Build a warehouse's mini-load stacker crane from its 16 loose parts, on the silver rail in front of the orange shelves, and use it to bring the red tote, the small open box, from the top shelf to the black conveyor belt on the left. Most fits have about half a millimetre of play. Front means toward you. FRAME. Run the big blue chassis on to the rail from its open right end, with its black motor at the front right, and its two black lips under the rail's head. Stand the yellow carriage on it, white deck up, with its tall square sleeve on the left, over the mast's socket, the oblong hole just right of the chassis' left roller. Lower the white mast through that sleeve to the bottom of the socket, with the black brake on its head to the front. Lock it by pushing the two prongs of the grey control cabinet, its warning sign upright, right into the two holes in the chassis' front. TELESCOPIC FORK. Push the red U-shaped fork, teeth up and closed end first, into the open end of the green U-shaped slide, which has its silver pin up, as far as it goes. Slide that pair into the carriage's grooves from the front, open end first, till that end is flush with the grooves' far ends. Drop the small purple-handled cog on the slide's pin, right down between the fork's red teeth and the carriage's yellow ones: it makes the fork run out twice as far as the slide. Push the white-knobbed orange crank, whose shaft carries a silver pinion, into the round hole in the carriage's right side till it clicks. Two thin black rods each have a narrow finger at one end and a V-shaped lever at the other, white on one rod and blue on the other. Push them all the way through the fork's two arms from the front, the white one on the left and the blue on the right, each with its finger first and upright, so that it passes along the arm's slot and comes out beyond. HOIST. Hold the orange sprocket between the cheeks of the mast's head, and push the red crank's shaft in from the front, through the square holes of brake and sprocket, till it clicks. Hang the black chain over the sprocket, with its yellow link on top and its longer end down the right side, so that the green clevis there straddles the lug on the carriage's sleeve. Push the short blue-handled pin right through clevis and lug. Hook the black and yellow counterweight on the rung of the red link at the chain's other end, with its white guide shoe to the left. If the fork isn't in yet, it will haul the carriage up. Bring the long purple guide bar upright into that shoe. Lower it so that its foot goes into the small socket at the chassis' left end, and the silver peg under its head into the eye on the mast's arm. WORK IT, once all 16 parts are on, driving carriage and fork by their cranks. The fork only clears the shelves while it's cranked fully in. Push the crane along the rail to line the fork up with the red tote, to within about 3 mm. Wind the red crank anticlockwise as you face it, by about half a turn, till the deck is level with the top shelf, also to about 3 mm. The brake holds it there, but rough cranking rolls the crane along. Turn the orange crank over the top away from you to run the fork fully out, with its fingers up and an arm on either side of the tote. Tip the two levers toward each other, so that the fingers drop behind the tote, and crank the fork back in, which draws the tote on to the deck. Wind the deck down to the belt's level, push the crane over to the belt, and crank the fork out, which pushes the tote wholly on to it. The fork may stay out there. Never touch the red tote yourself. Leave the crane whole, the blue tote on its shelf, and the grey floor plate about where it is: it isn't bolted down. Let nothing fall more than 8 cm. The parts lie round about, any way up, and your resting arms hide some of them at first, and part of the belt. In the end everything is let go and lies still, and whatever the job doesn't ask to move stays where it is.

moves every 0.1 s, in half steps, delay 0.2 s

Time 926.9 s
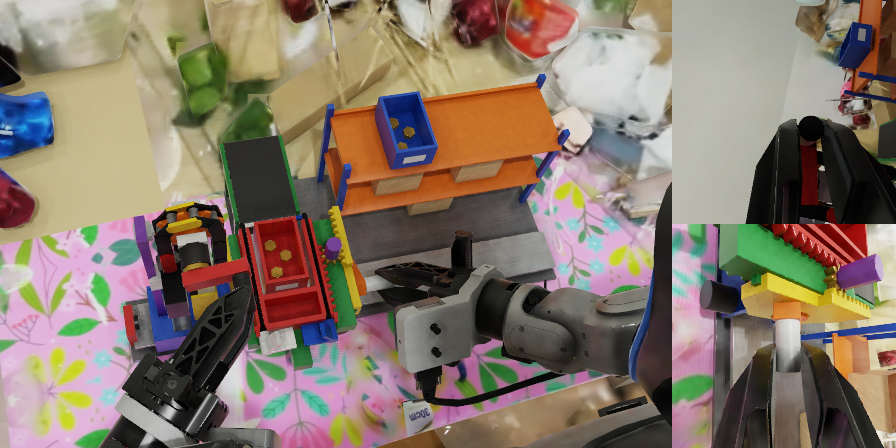C563 R529663318429557541484430570012e601620301 L499628301552487585517598505012e485616224

R500492500 L496486499
R499492502 L496486499
R499494502 L498488499
R499496502 L498490499
L500492500
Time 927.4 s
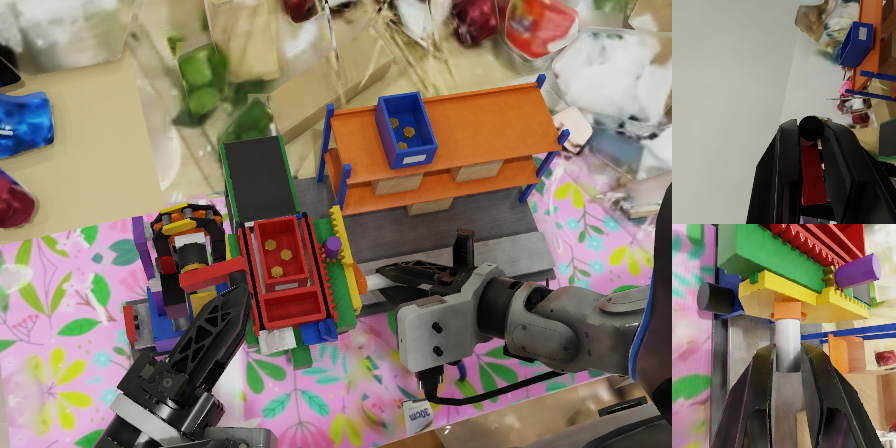C563 R529662318429557541484430570012e601619301 L499627300552488585517598504012e484615224

L500494500
L500494500
L500494500
L500494500
L500494500
L500494500
L500494500
L500494500
L500496500
L500496500
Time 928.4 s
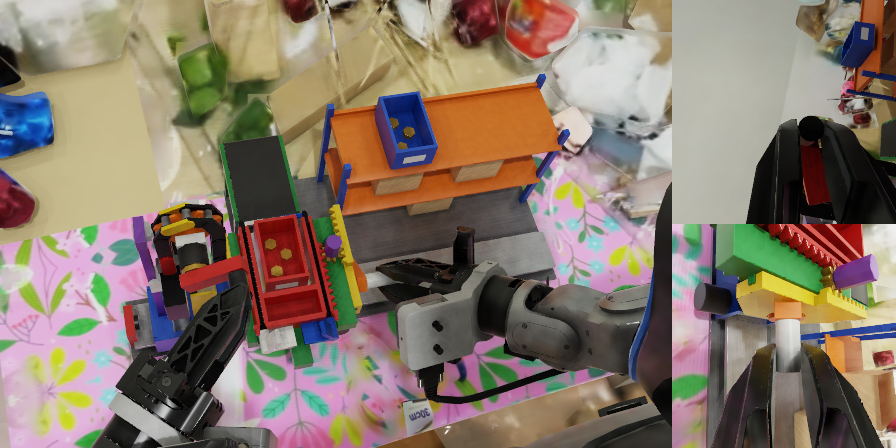C563 R529662318428557541484430569012e601619301 L499626300552487585517598505012e484615224

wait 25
R499496502
R498494506
R497490509
R497488514
R496488518
R494488521
R494492521
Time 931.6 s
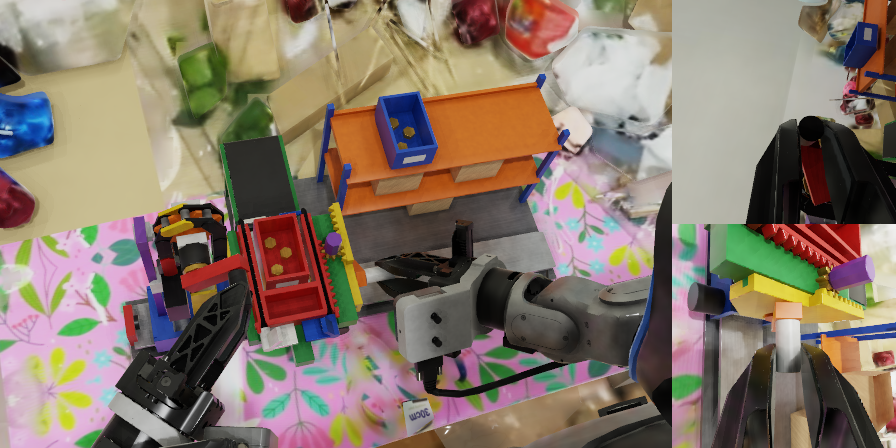C563 R528660320429557541484430570013e601618302 L499626300552487585517598505012e484615224

R495494526
R493498525
R493500525
R494506523
R494508521
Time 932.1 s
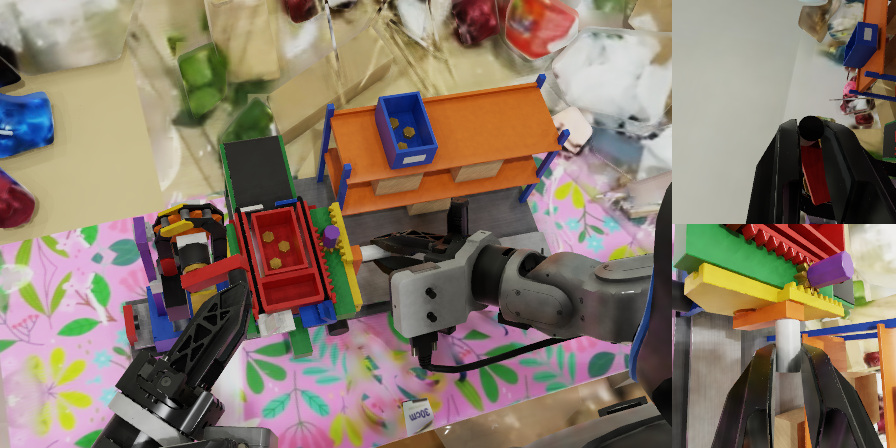C563 R527659324429557541484430569012e600617304 L499626300552487585517598505012e484615224

R495512519
R496514518
R496518516
R495520513
R496522511
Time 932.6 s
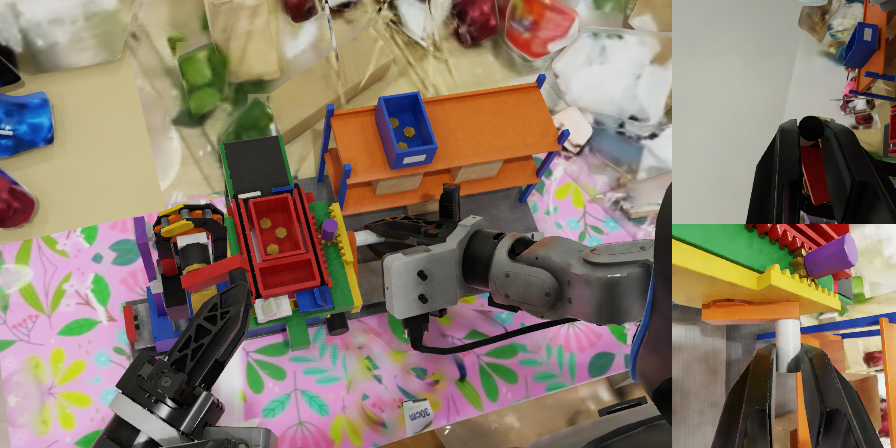C563 R526662328428556541484429569012e598617304 L499626300552487585517598505012e484615224

R497522508
R499522504
R499524502
R499524497
R500524494
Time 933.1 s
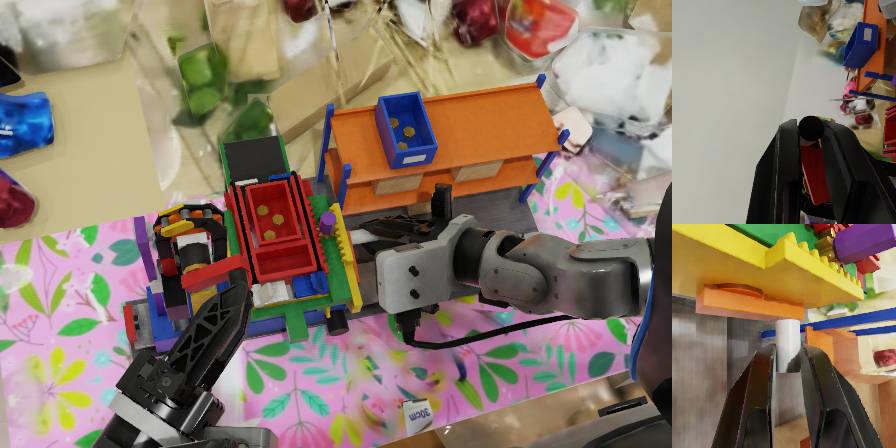C563 R525666330429557541485430570012e596619304 L499626300552487585517598505012e484615224

R502522490
R502522488
R504522484
R504522482
R503514486
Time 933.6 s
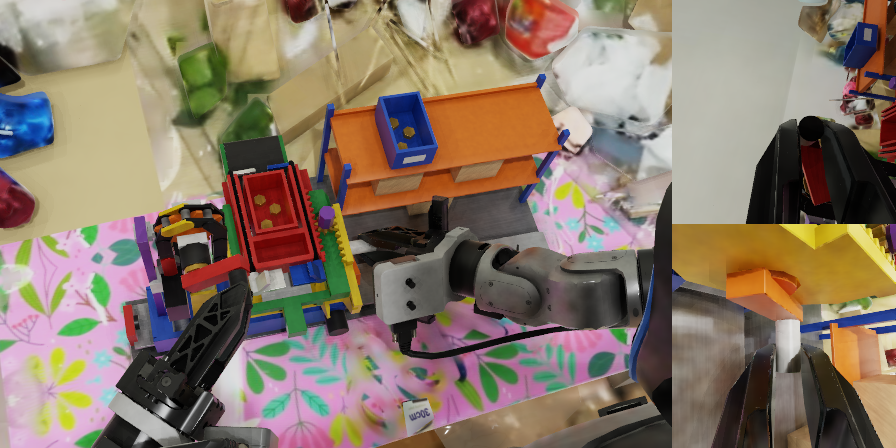C563 R526670329429557542485430570012e595620302 L499626300552487585517598505012e484615224

R502510484
R502510482
R503512480
R502508482
R502506482
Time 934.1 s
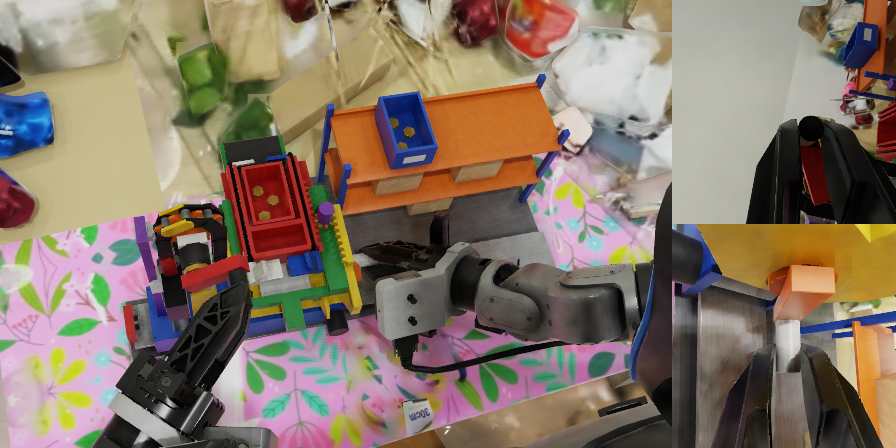C563 R526673326429557542485430570012e595622301 L499626300552487585517598505012e484615224

R502506482
R502504484
R501502485
R502502484e509508488
R502500484e509508486
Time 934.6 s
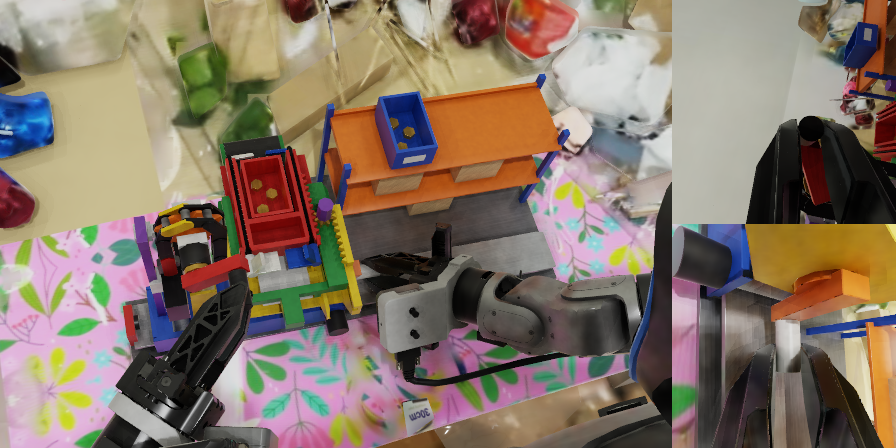C563 R527673324429557542485430570012e596623300 L499626300552487585517598505012e484615224

R501498485
R502498490
R502498490
R500496487
R500496487
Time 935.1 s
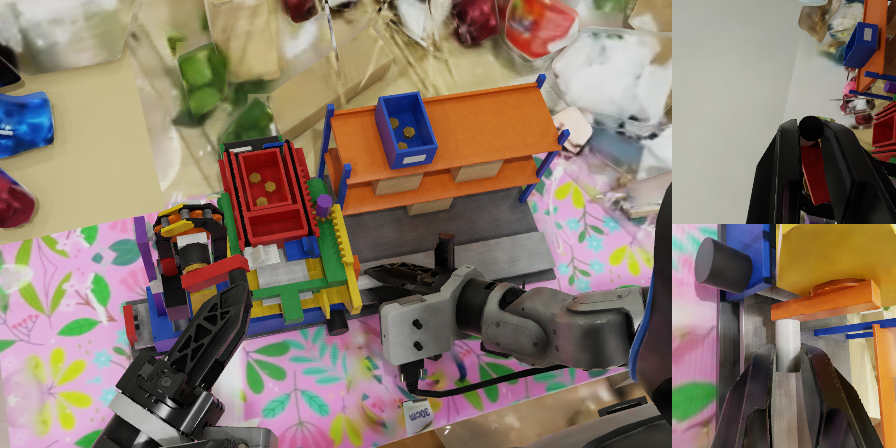C563 R528673322429557541485430570012e597623298 L499626300552487585517598505012e484615224

R500496487
R502496490
R502496488
R501496492
R500498494
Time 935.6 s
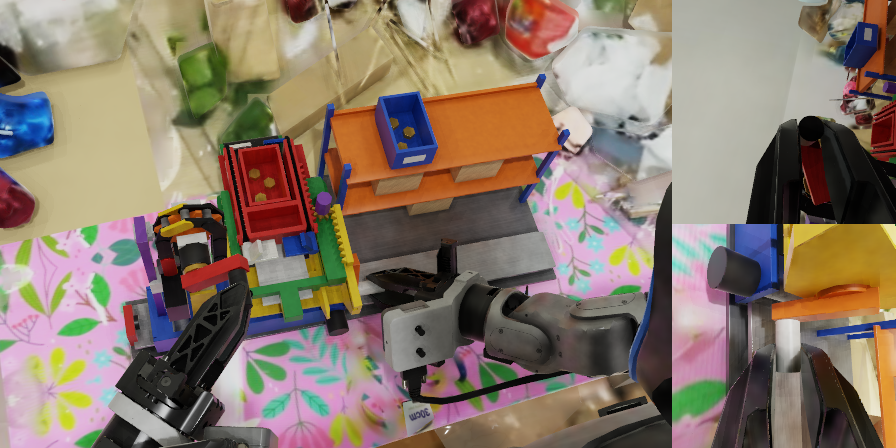C563 R528673320429557541485431570012e598623298 L499626300552487585517598505012e484615224

R499498496
R499498496
R499498496
R499498496
R499498496
R499500496
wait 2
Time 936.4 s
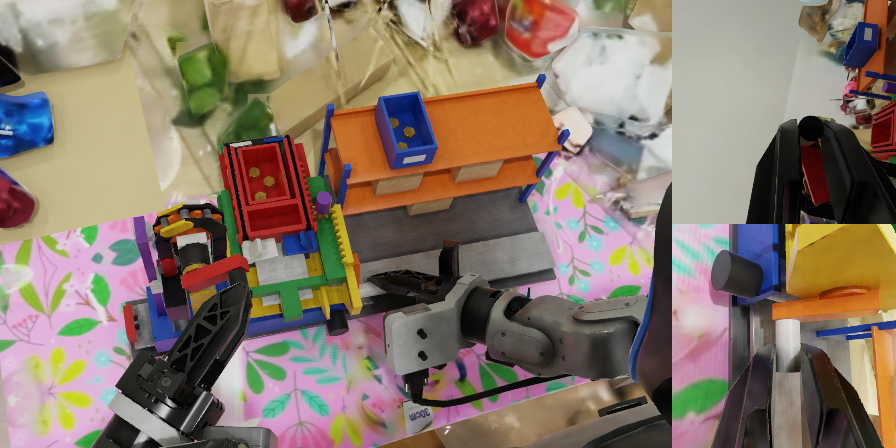C563 R528672320429557541485430570012e598623297 L499626300551487585517598505012e484615224

hold
R499500497497500501514 L500500500500500500515
R498498499497500501511 L500500500500500500515
R499498502500500500506 L500500500500500500509
hold
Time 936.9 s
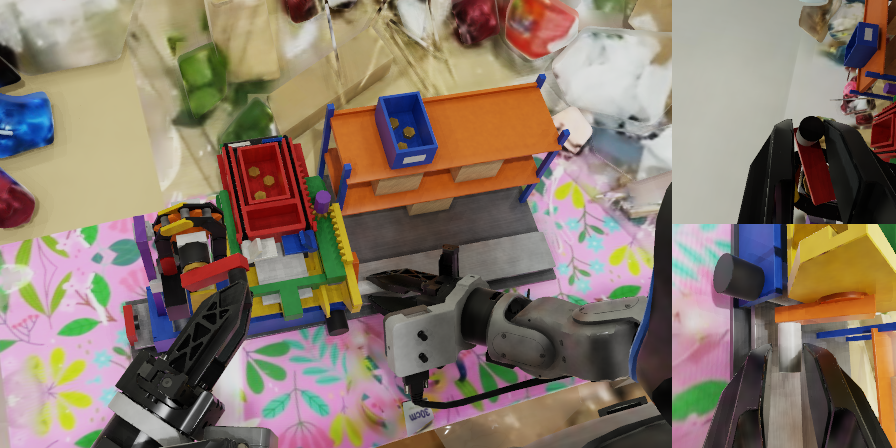C563 R528672319428556541485430570023e598623297 L499626300552486585517598505025e484615224

hold
hold
R510494497 L495502492
R515488493 L490504481
R515488493 L488506481
R512488491 L488506481
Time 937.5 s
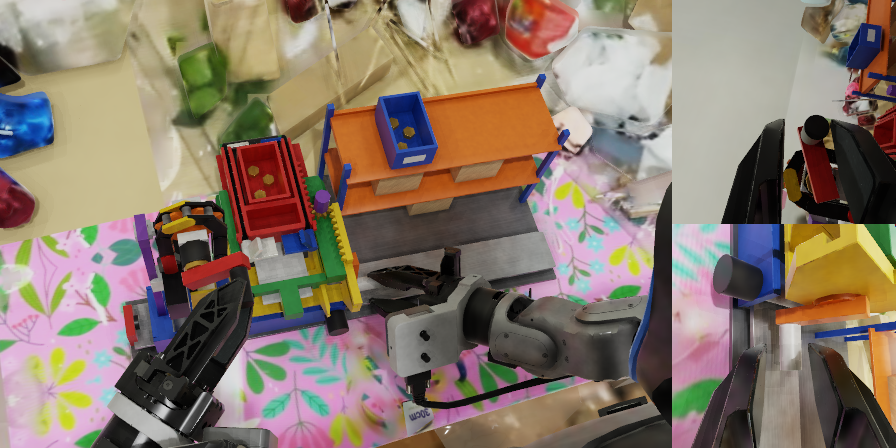C563 R529671319428557541485430570023e600623297 L498625299551485584518598506026e484615223

R514490490 L487506483
R516490491 L488508481
R514490490 L489508483
R512492491 L491508484
R512492491 L490506486
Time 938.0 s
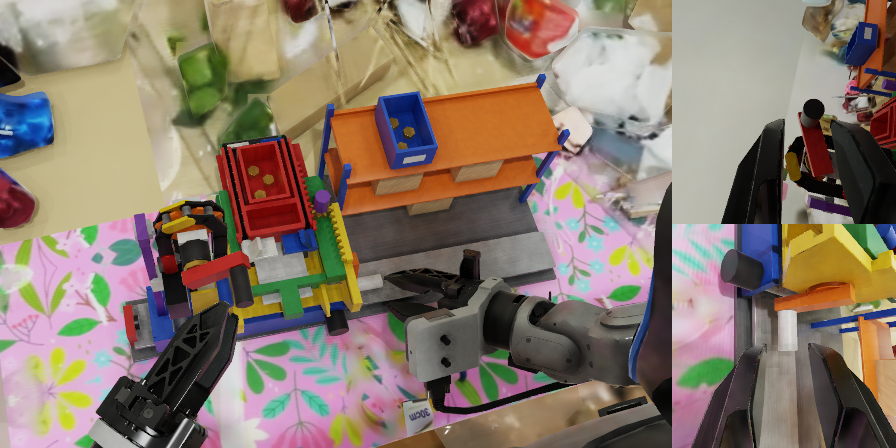C563 R532669317428556541485430570023e603621297 L496626295551485584518598507026e485613222

R510494491498500499516 L490506486497500501514
R511494493498500499516 L492506487497498501514
R509496493498500499509 L491508488497498501507
R511498493 L493506489
R509498493 L493508489
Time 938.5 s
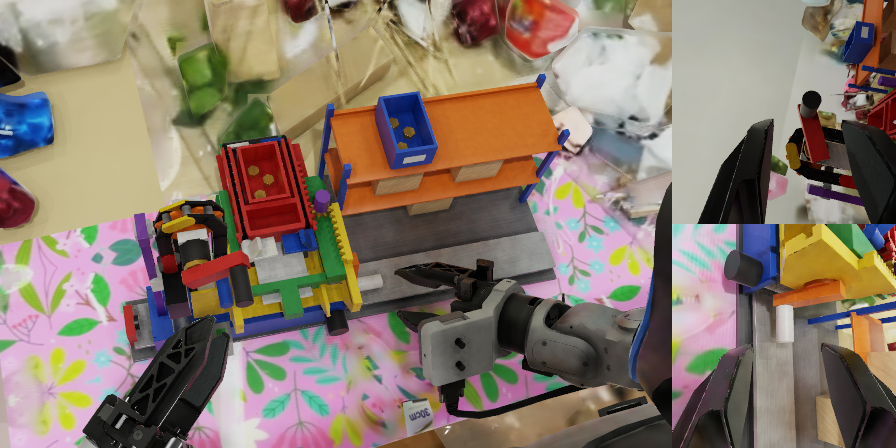C563 R534667316428556541485430570039e606620297 L494626293551485585518598507039e485613221

R511496493 L493508489
R508496495 L491508488
R510496495 L491508488
R510496495 L491508488
R511496493 L493508489
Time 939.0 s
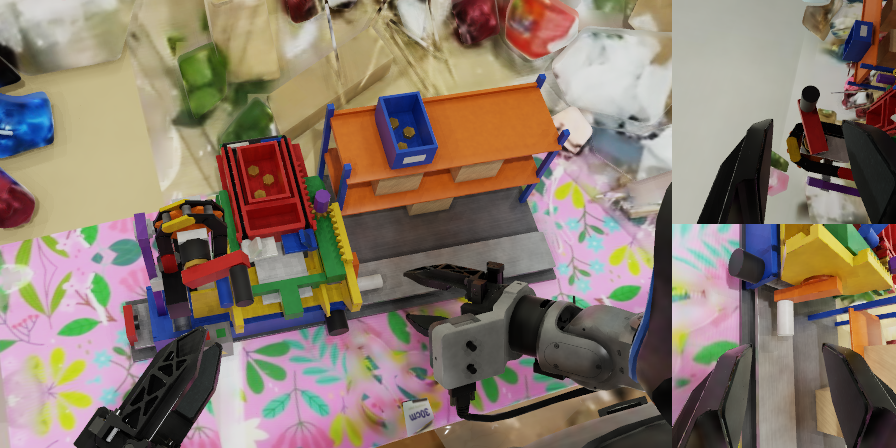C563 R536665315428557540485431570039e608619296 L493626291551485585518598507039e485612220

R509496493 L494508487
R508498495 L493506489
R506500496 L495506492
R503502497 L496506494
R503504497 L497506497
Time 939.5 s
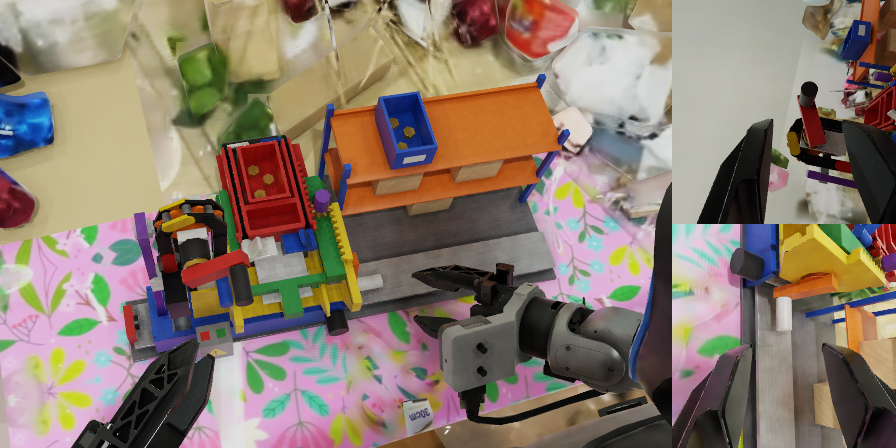C563 R537664314428556540485430570039e609618296 L492626289551484585518598507039e485612220

R503504497 L499506497
R503504497 L499506497
R503504497 L499506497
R503504497 L499506497
R503504497 L499506497
R503502499 L499506497
L499506497
L499506497
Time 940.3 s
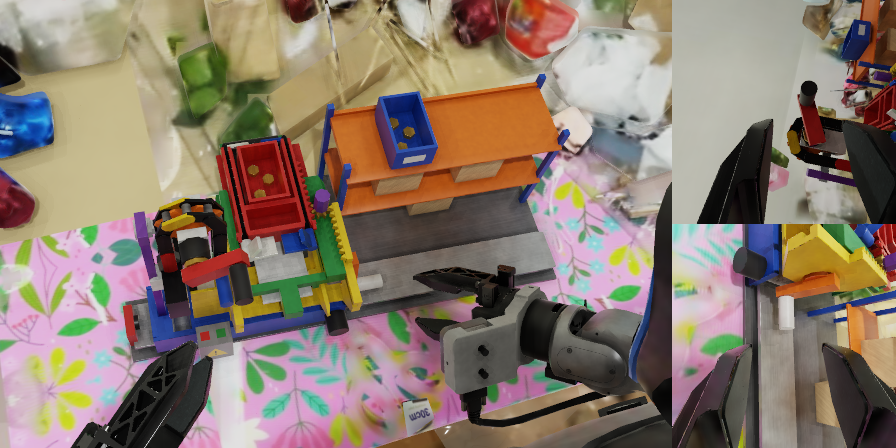C563 R538664314428557540485431570039e609618296 L492626289551485585518598507039e485612220

L498504499
hold
hold
hold
hold
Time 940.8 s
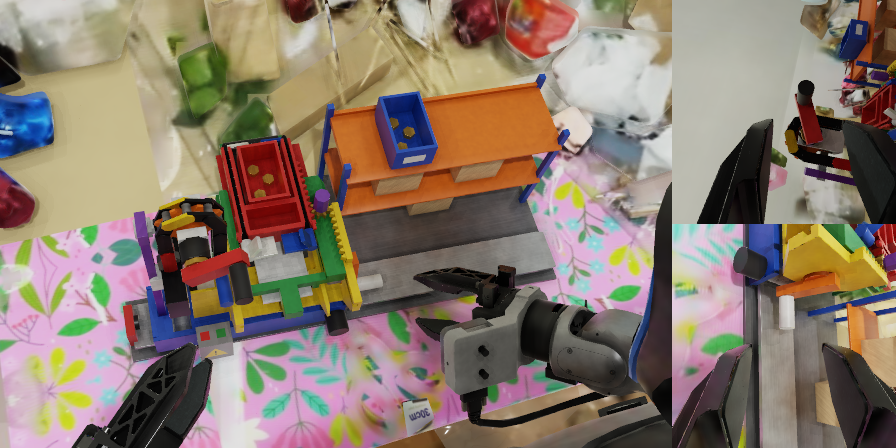C563 R538664314428557540485431570039e609618296 L492627289551485585518598506039e485611220

hold
hold
hold
hold
hold
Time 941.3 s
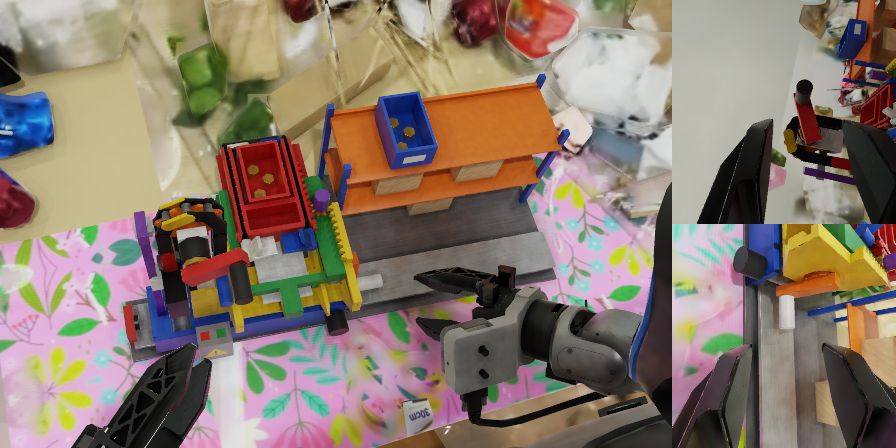C563 R538664314428557540485431570039e609618296 L492627289551486585517598506039e485611220

hold
hold
hold
hold
hold
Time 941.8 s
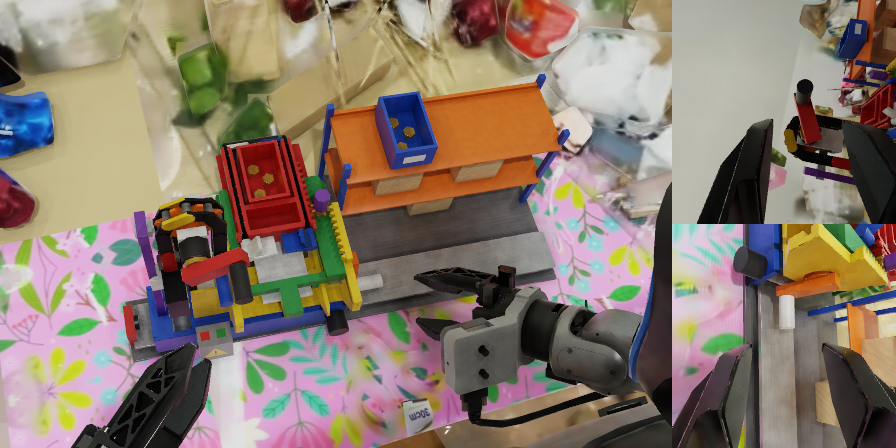C563 R538664314428557540485431570039e609618296 L492627289551486585518598506039e485611220

done
